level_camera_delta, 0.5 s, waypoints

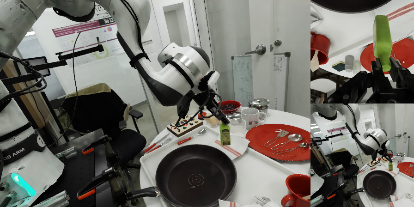R 183 325 515, 45 89 -3, 10 -2 99, 17. Camera 548, -10 34 93, 96 27 0

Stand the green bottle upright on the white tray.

R310503618497492498483
